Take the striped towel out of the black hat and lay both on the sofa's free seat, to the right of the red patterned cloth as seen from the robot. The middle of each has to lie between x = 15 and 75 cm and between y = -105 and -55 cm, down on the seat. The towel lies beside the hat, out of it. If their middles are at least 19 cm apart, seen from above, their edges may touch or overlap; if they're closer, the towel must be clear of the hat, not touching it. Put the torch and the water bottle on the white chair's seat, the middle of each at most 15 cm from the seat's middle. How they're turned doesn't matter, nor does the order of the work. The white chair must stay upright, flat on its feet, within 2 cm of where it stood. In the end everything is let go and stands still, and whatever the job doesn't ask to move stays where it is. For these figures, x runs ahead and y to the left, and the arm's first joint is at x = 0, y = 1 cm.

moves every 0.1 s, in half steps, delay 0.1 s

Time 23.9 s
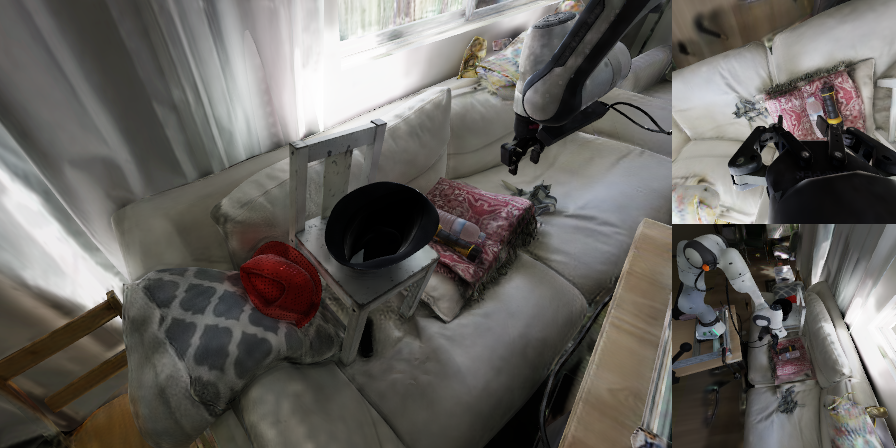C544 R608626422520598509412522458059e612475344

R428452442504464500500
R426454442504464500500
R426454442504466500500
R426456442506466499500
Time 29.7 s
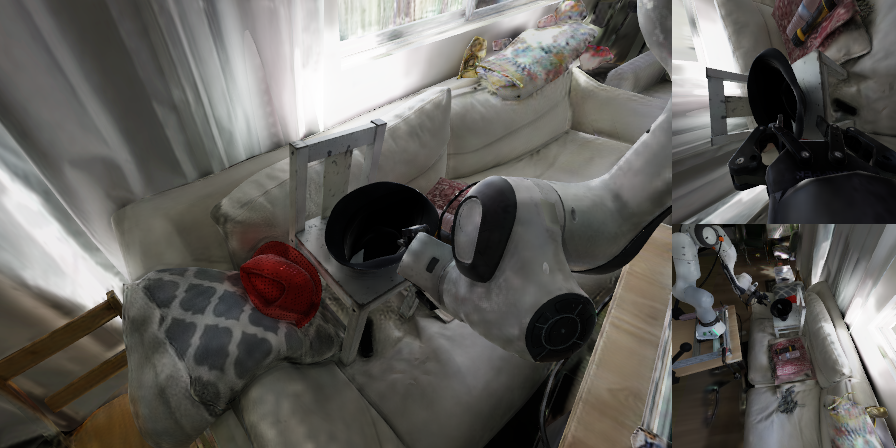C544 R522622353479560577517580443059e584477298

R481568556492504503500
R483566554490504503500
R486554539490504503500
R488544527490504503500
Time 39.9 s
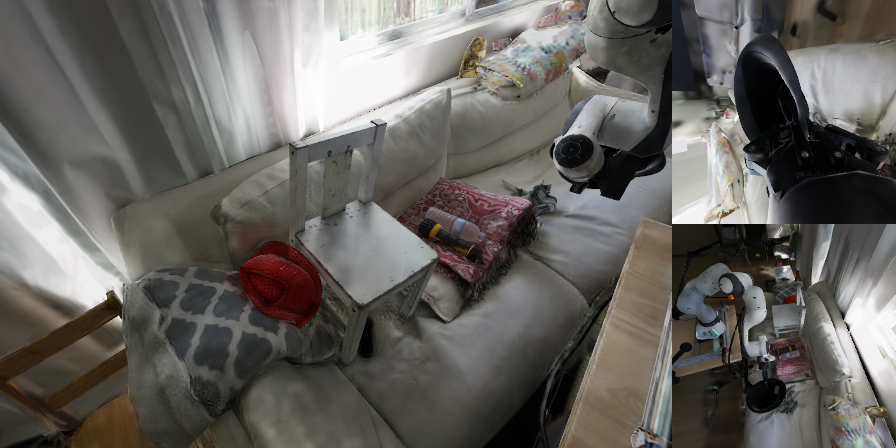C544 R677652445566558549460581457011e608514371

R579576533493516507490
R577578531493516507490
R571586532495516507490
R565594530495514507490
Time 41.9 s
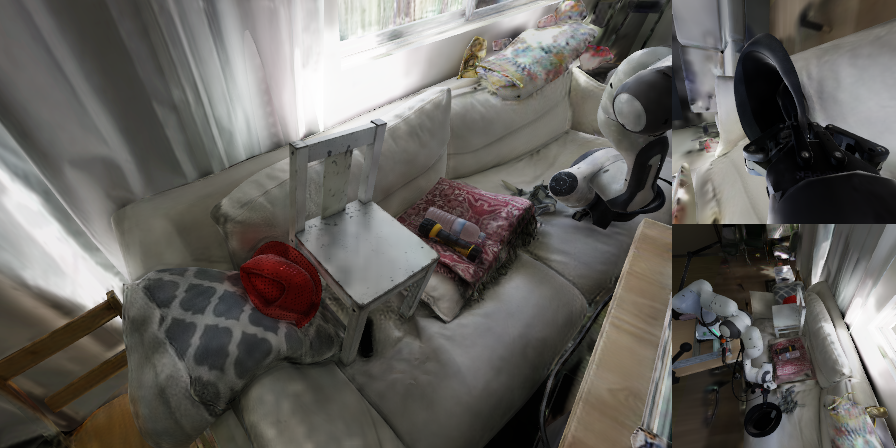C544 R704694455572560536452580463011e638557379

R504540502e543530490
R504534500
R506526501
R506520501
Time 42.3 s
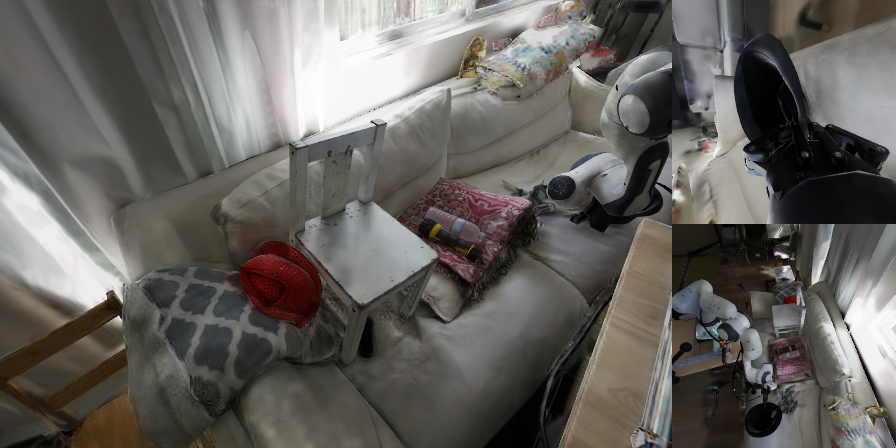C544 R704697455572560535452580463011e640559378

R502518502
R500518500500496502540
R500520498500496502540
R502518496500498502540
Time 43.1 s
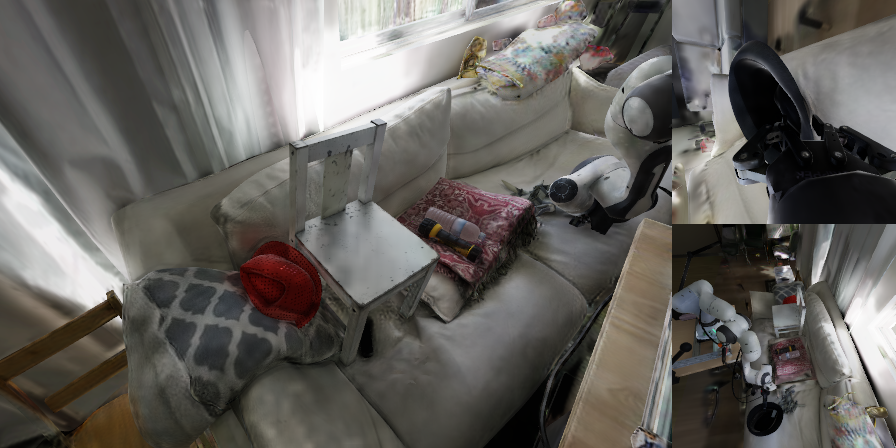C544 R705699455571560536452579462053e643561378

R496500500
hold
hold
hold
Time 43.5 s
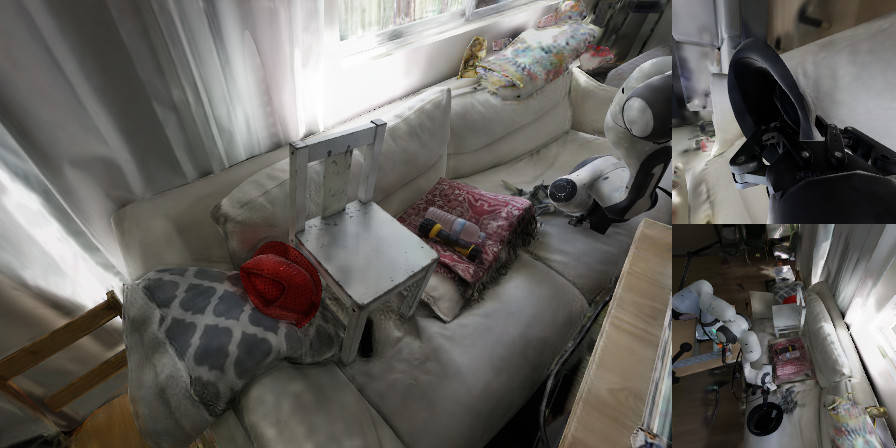C544 R704700455571560537452579462055e642560378

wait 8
R481482488
R460466480
R441446471
R429428466
R424414465502502504500
R426408461
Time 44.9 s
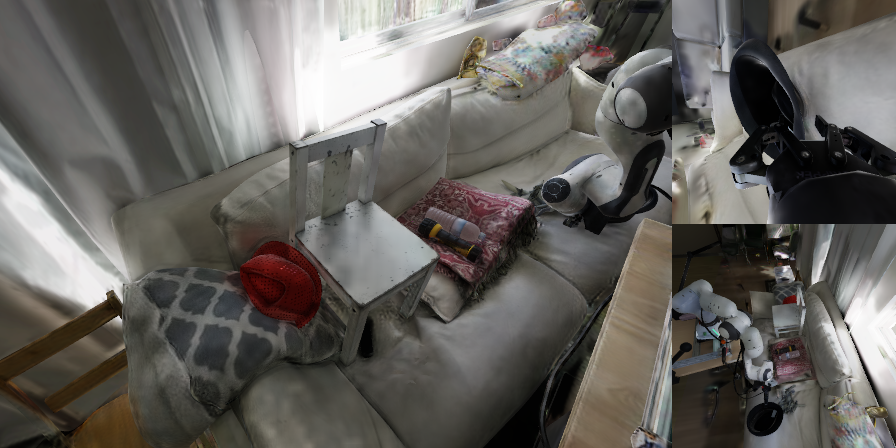C544 R695695453571561537453579460055e636554379

R430406460497502510500
R434404462495502512500e470368505
R432406464494502519500
R429410466490502521500
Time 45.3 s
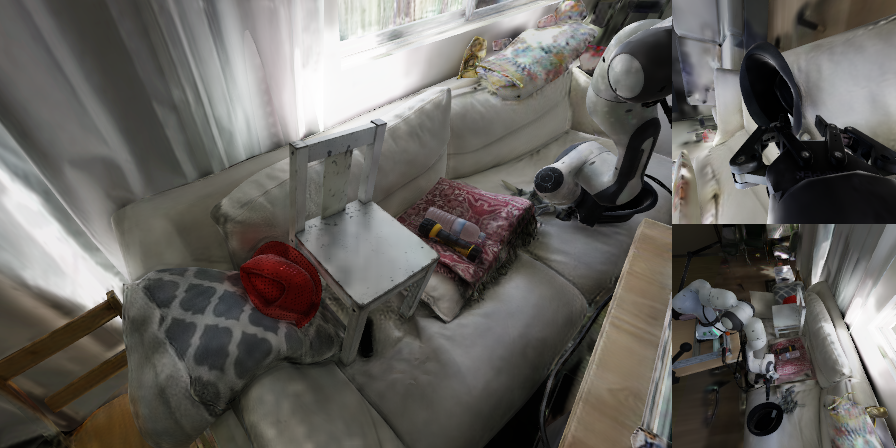C544 R685685451569563536452577458055e629540380

R425412469488500523500
R423412469488498523500
R421412469486498523500
R421414469486500523500
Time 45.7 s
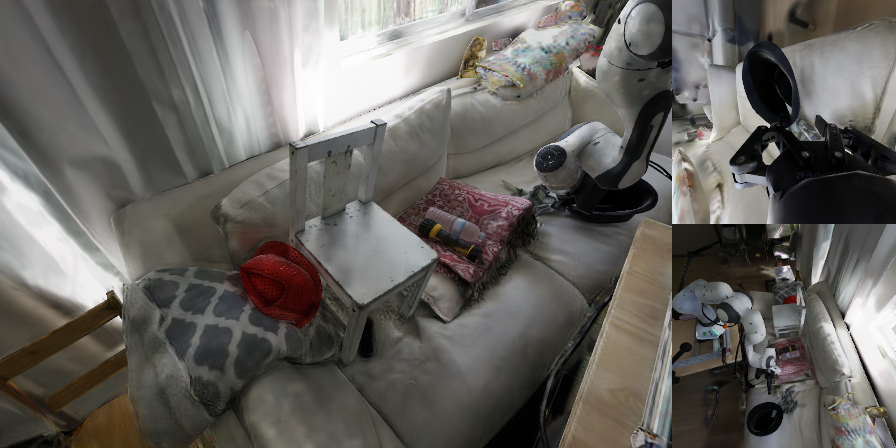C544 R675675449562570534446570454055e628526379

R419414469486500521500
R419416469486500521500
R417420467486498523500
R415424468486498523500
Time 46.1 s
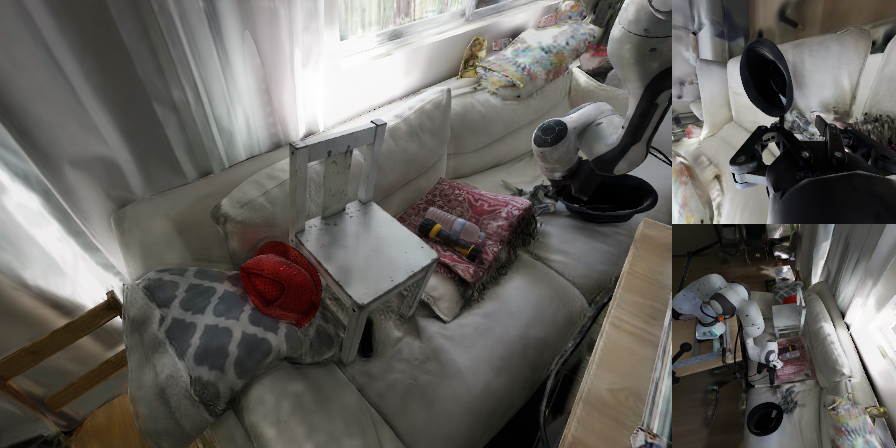C544 R663665448556577530440563450055e628514377

R411436466486498523500
R407444466486498525500
R407452466486498525500
R406466464488498525500
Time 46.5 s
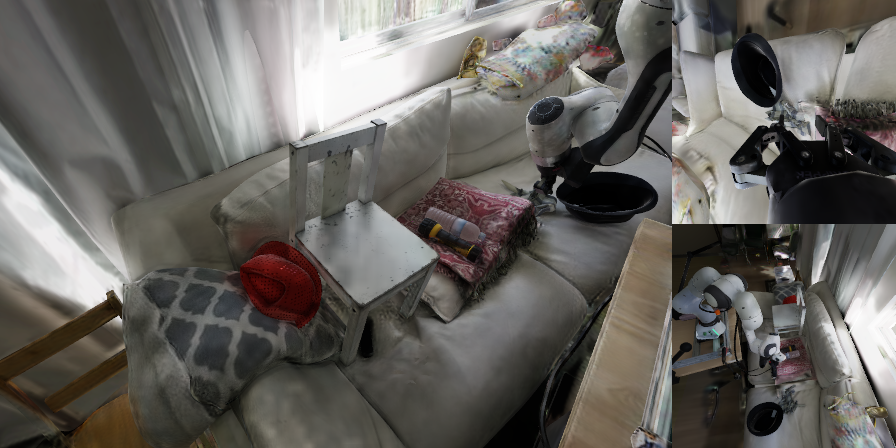C544 R649658445548584526436554445055e628505374

R409478466488498525500
R409486466488498525500
R409496468488498525500
R409502470488500525500
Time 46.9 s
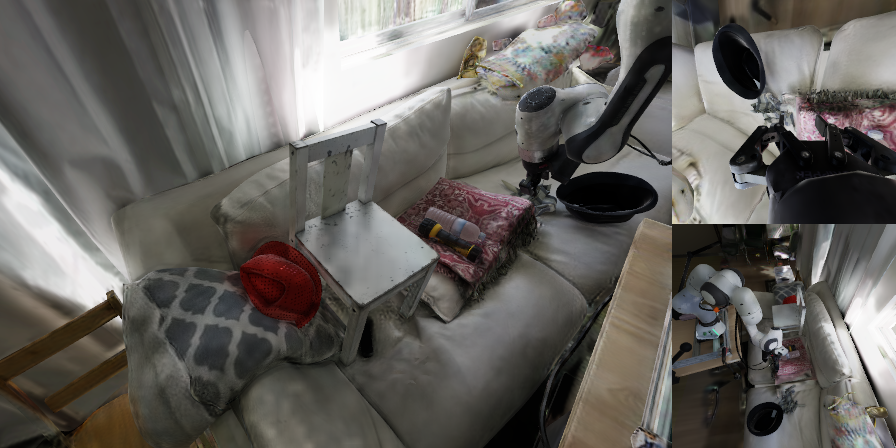C544 R635657440540589521433544441055e628502372

R411508472490500525500
R411510474490500525500e500498500
R411514474490498525500e498504502
R411518476490498523500
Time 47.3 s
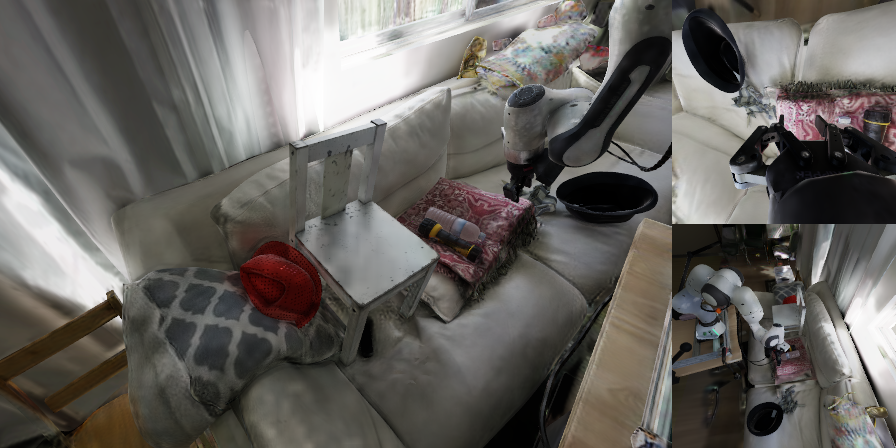C544 R621659436531594516429534438055e627502372

R409524476492498523500
R406526479492498523500
R406528481492498523500
R406528487490500523500
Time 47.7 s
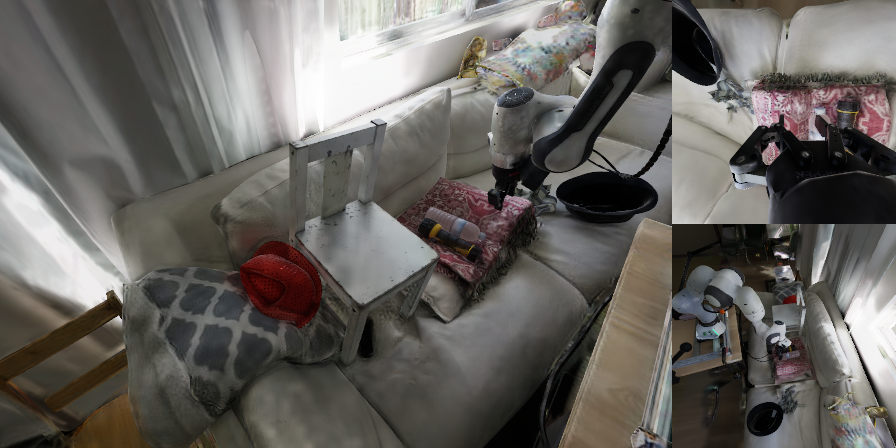C544 R607663430523597511429525434055e626504373

R407528491492500525500
R409528494492500523500
R411530496492500523500
R415530498492500523500
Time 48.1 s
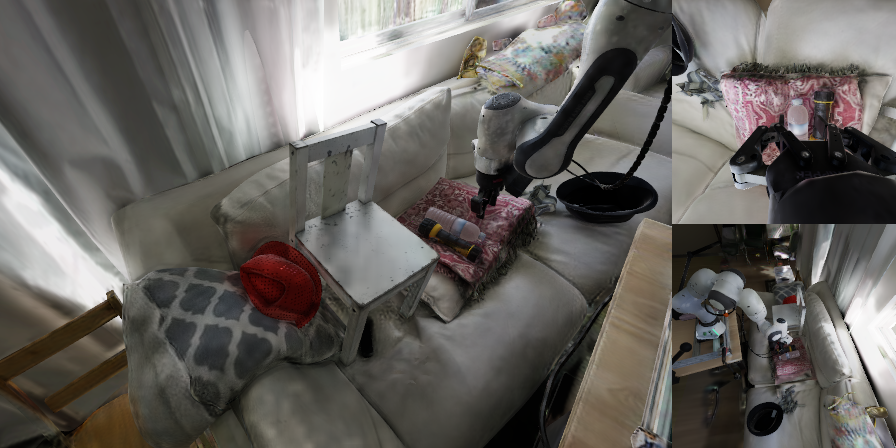C544 R593666426514599506428514432055e626507374

R424528501494502521500
R436524504496502518500e501536512
R457516510497502514500
R463512511499502512500
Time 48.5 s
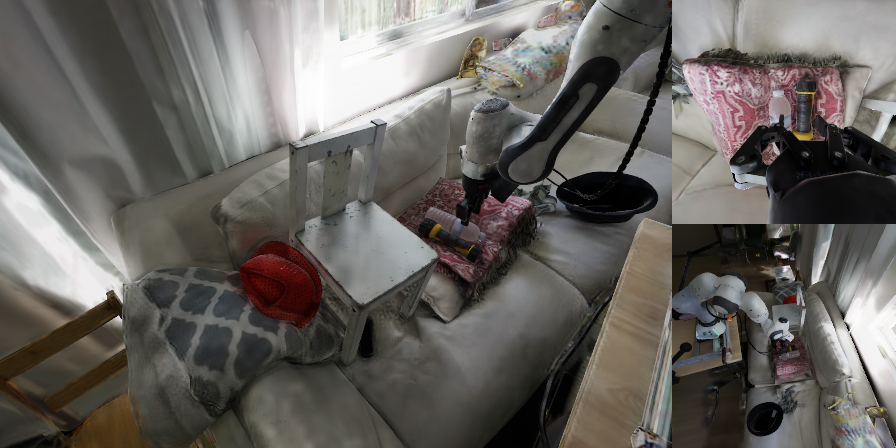C544 R583670423507600501428506431055e626511376

R467510513499502510500
R467510511499502510500
R469510511501502510500
R473508511501502510500
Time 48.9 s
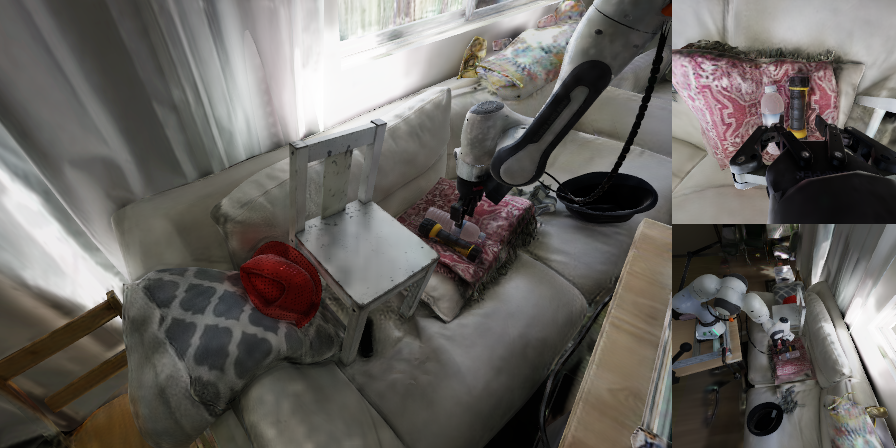C544 R579671422505600500428504431055e625513376

R475508512501502510500
R475506512501502510500
R475506512501504510500
R481506514501504508500
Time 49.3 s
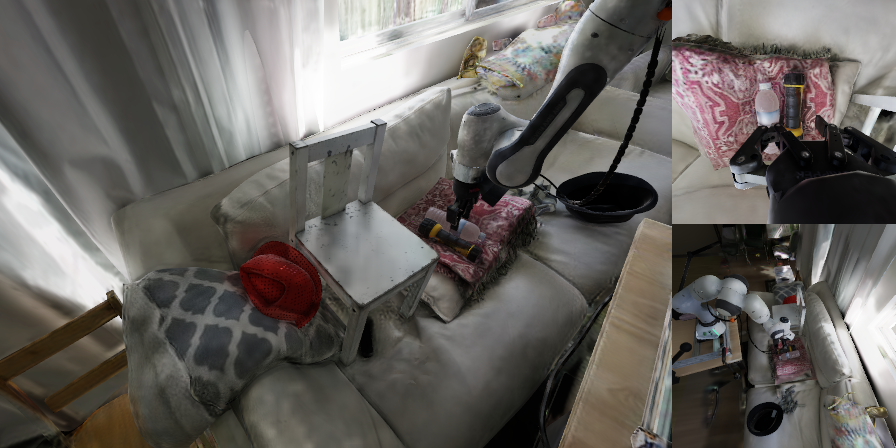C544 R577672422503600499428502430055e625515377

R487504515501504508500
R492504517501504508500
R493502517501504506500
R495502516503504506500
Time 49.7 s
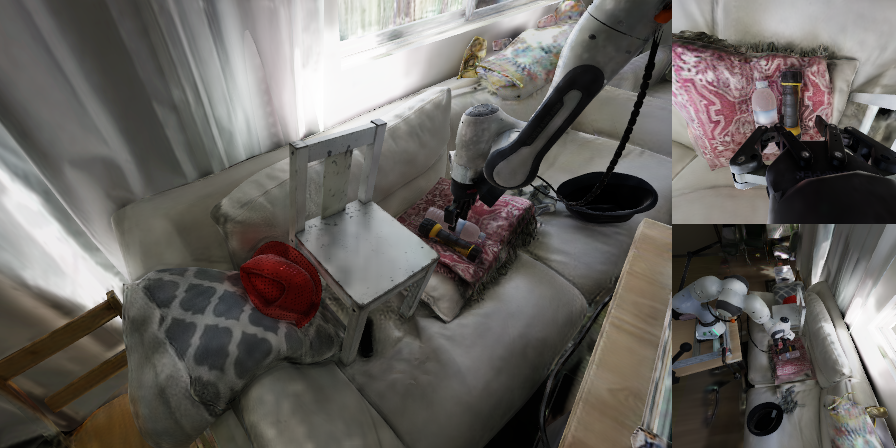C544 R575672421503600499428501430055e625515377

R495500516503504506500
R495500512503502506500
R497502508
R496502504
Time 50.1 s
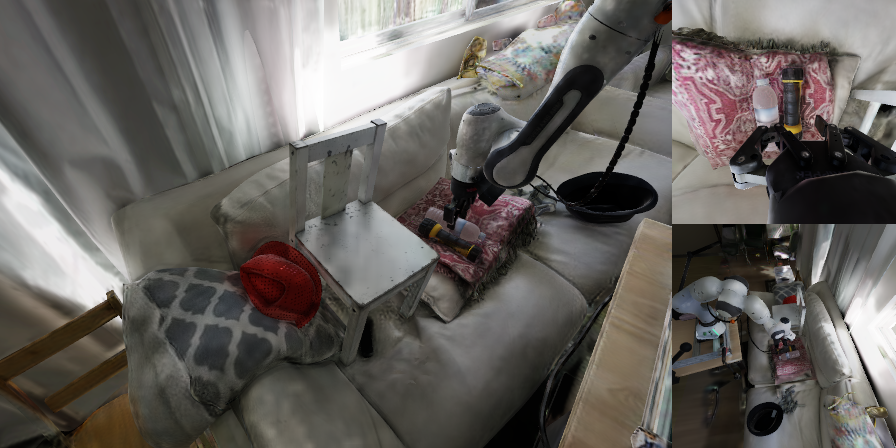C544 R575672423501600500427500431055e626516377

hold
hold
hold
hold
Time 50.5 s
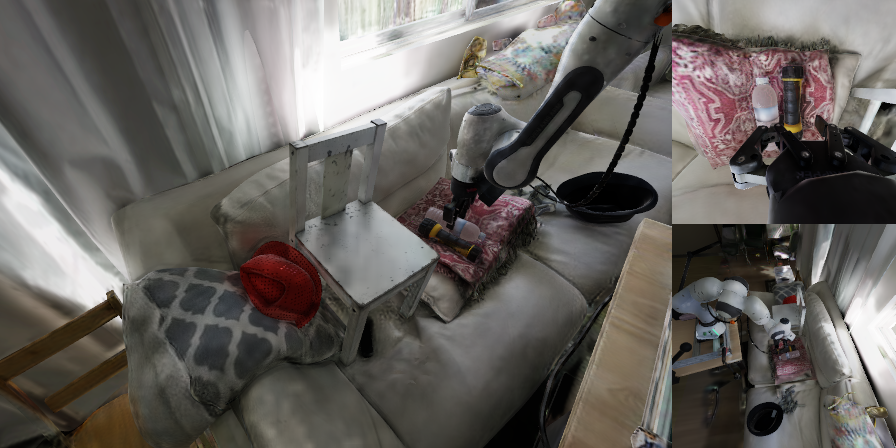C544 R575672423500600500427500431055e626517378

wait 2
R499528506500498498500
R495556512500494498500
R491578515500494498500
R493596513
R493606513
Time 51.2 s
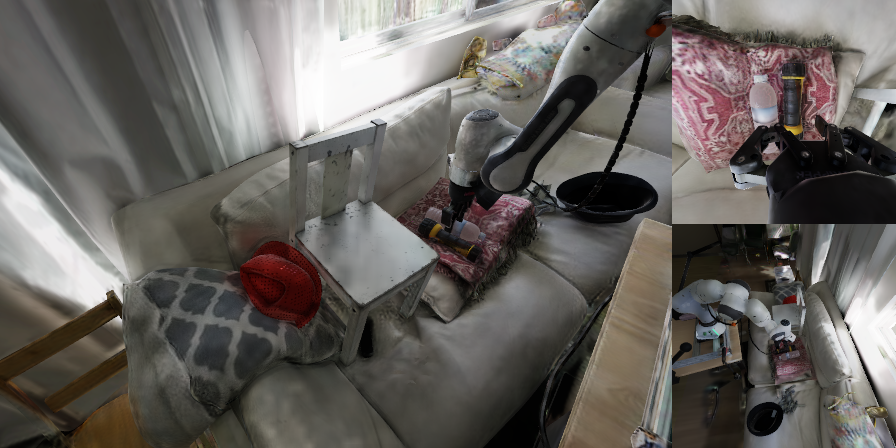C544 R574680424499600499428498430055e625524379

R495604512
R495596512
R497574514
R497554514504496498500
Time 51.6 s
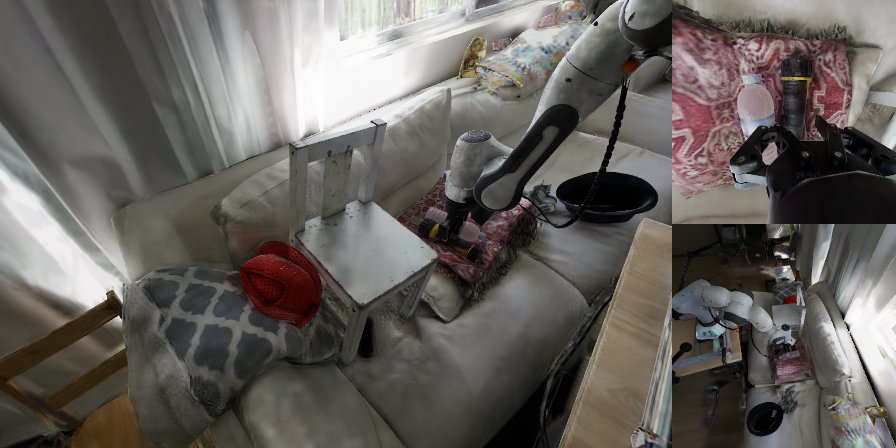C544 R574693424499600498428498430055e624535380

R497534514504496498500
R497522512e477518494
R497512510e478508496
R499506508
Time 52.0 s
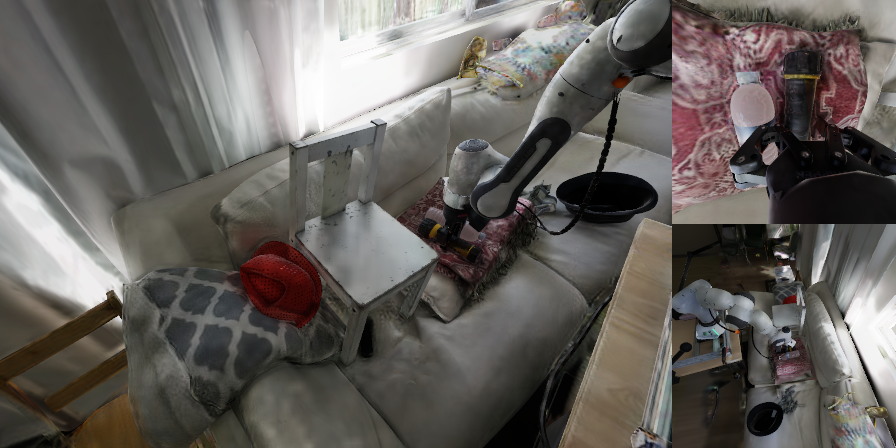C544 R573697425498600498429497430055e623540380

R501504506504498496500
R502504504
R504504504
R502502502
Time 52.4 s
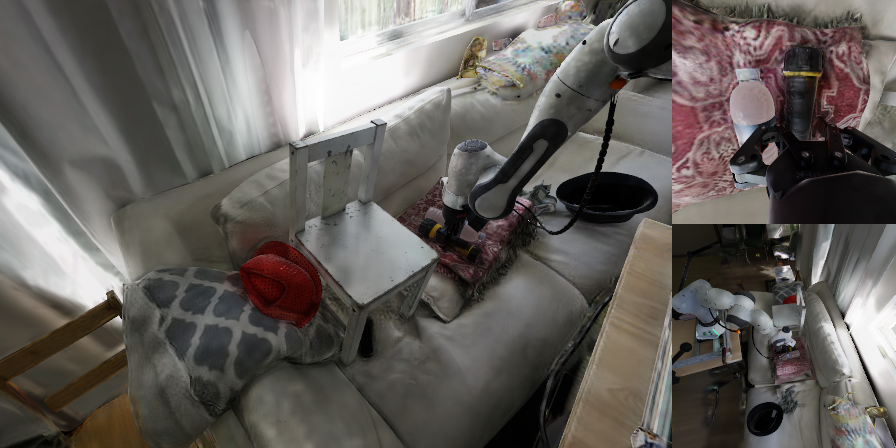C544 R573697425499600499430498429055e622540379

R500500502502500498460
R500500502502500498460
R502498500502502500460
R500498496500502500460
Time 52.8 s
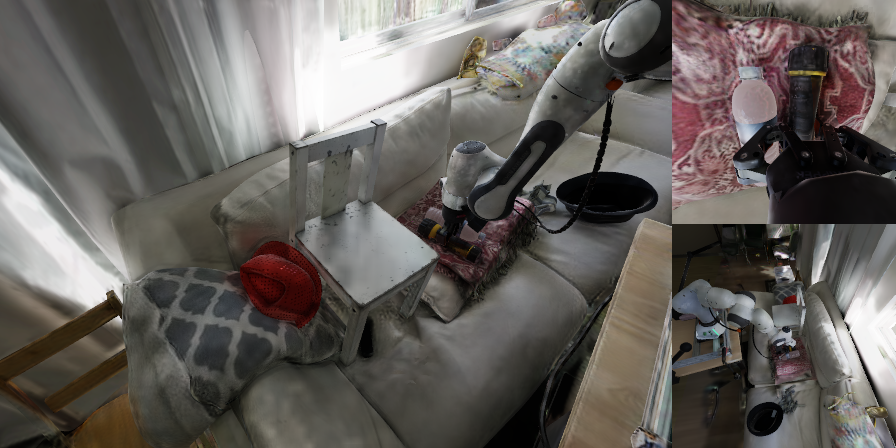C544 R574698426500600500430500428043e620540379

R497498494500502500460
R499498494500502500460
R499498494500502500460
R499498494
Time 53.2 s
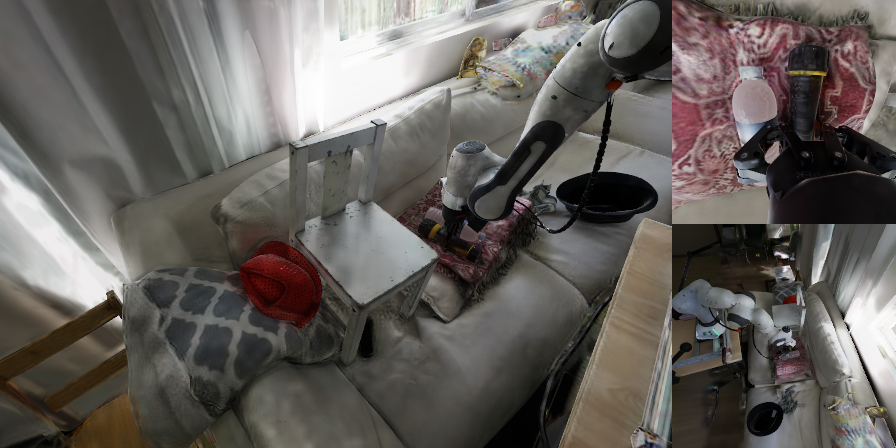C544 R574698426500600500430500428043e620540379

R499498494
R500498496
R500498496
R497468494
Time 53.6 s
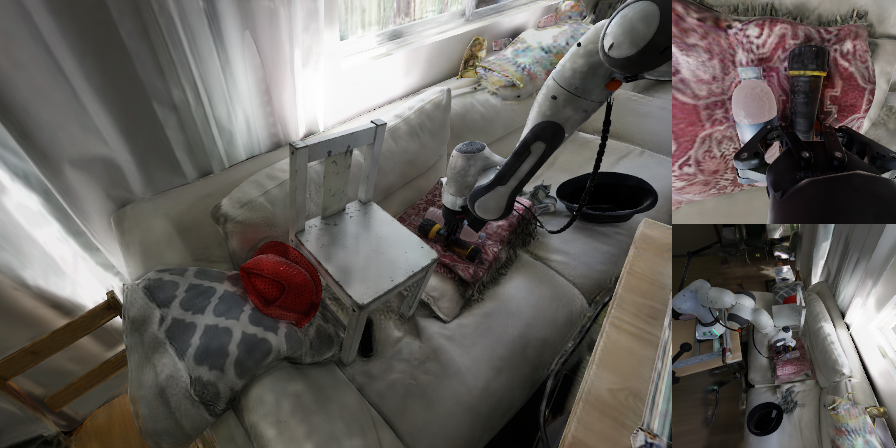C544 R573698426500600500430500429043e620540379

R497438492
R495394492
R497354494
R498324498
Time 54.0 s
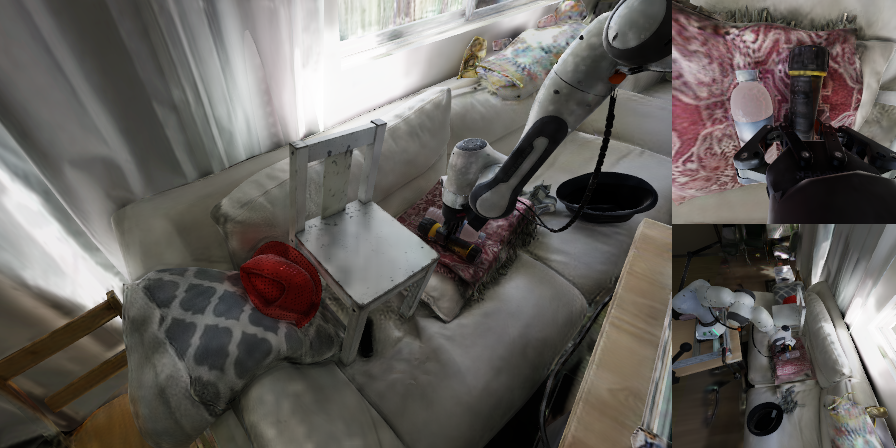C544 R572691424499600500429499430043e620533379

R506354499
R516352495
R521356488496498496490
R519350486496500496490
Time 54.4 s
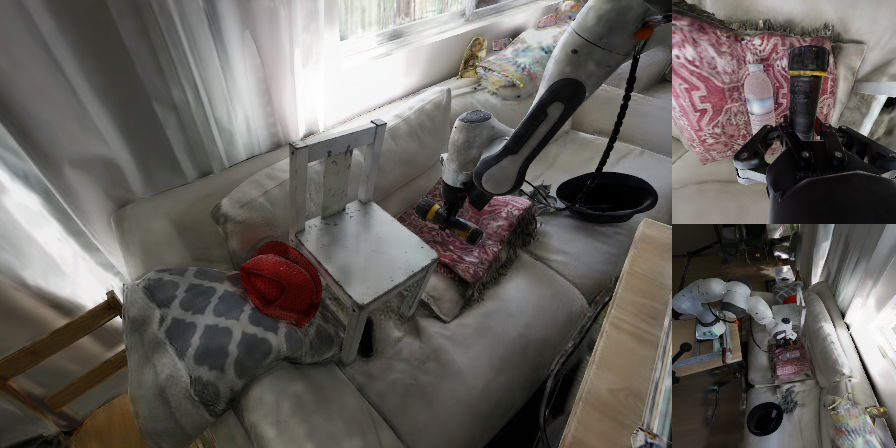C544 R569672425498600502429500429043e622518377

R519380490496500496490e525396468
R522414494495498494490e516424472
R520446494495496494490
R516468497496492496490
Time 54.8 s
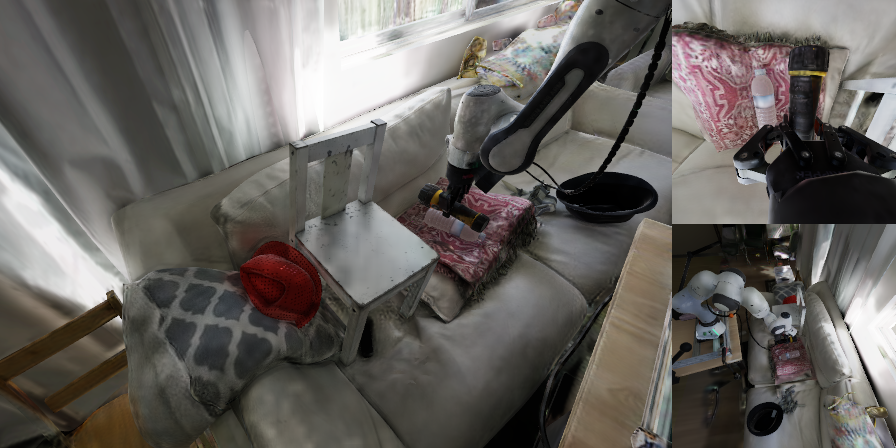C544 R570660424498600501427500432043e624507374

R512478501496492496490
R511478507498492496490
R509478509498492498490
R505478510500494498490
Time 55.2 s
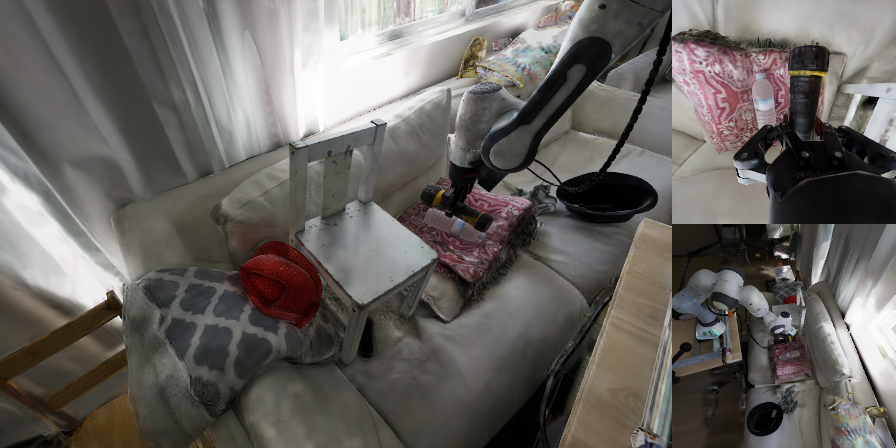C544 R571659423500600500428500430043e624505373

R503486506
R502494502
hold
R500506496
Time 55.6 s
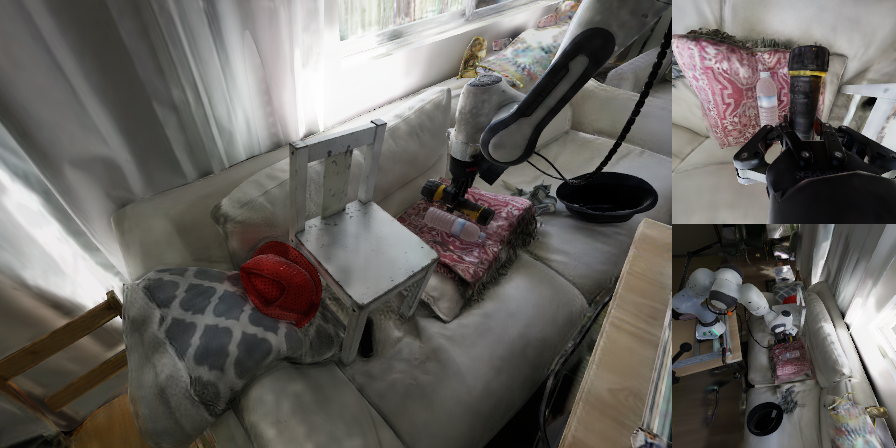C544 R572657424500600500430500429043e625504373

R500506498
R498504500
R496504502
R496504502
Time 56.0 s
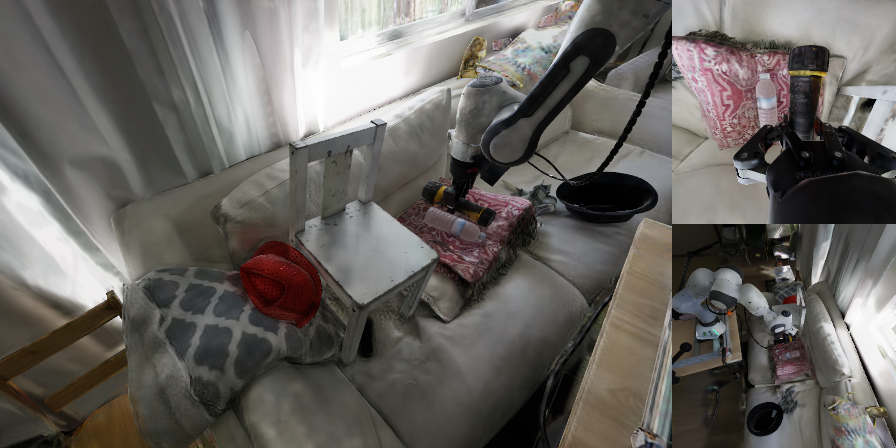C544 R572657423501600500430500429043e625503372

R496504502
R496504502
R496504502
R482474502502490504490
R470446501506480503490
R452410498511466505490
R443382493514456505490
R444382483514454505490
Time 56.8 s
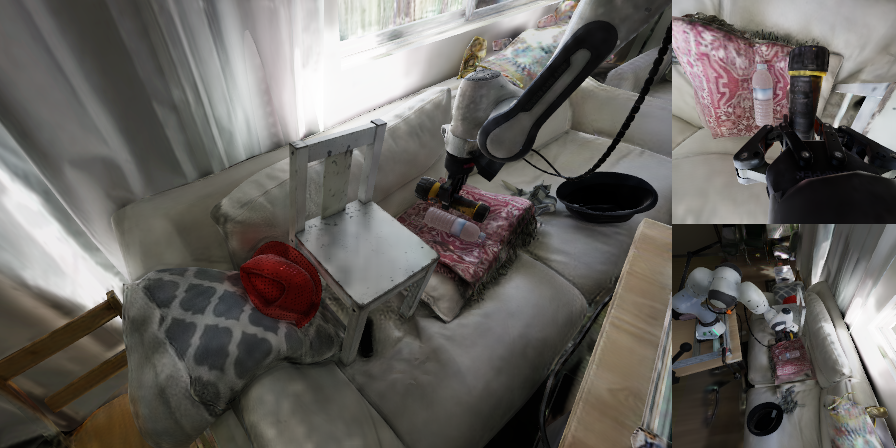C544 R564649424496600502439499421043e625500371

R449392473514454503490
R455414464514458501490
R454432460514458501490
R448450455514460501490
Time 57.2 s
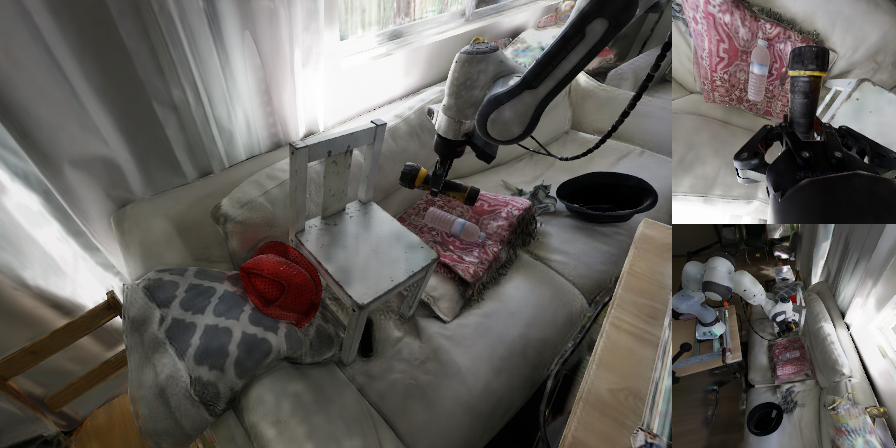C544 R553636420492599507457503410043e625492366

R439460453514460503490e469466467
R433466454514462503490e463472469
R427470452514464505490
R424474455516464505490
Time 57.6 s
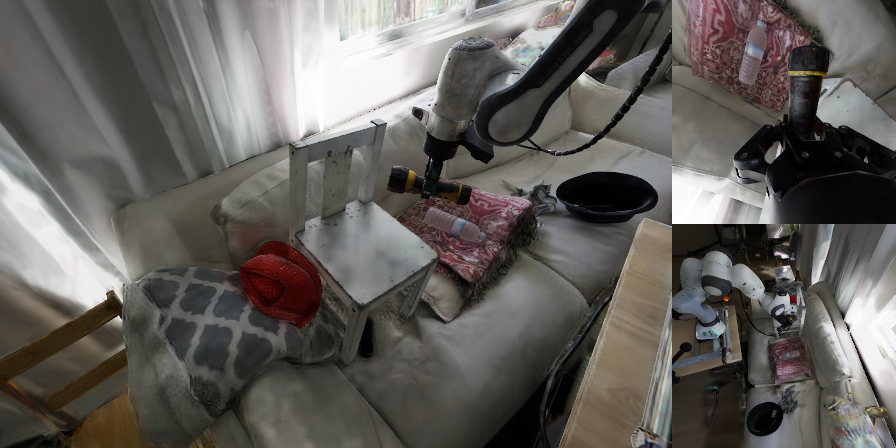C544 R543632412489599509474506404043e622489363

R426476457516466505490
R424478457517466507490
R424478457515466507490
R424478459515466507490
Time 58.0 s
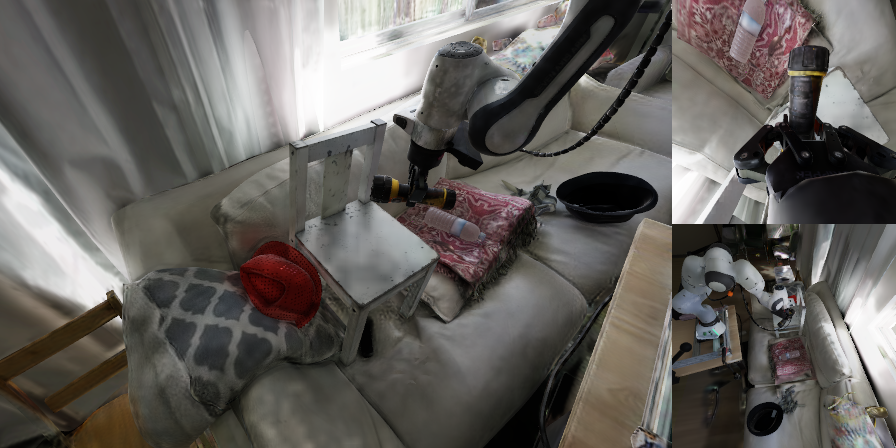C544 R532630403485598511490510401043e616488361

R424484461515464507490
R420488461517464507490e450500477
R417508467515466507490e440514483
R415526474515470507490
